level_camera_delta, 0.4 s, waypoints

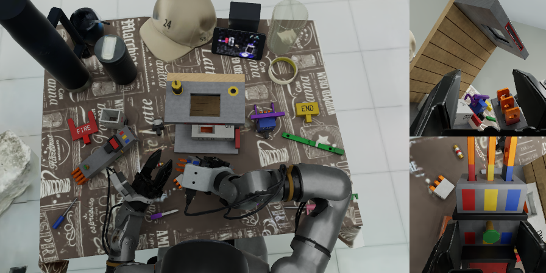R -18 754 134, -44 79 43, 26 -35 90, 44. L -109 711 149, 51 -34 79, 56 -57 -61, 47. Camera 873, -2 96 27, 100 2 0

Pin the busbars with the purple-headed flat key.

R499496495511460491456 L447566428503527582501
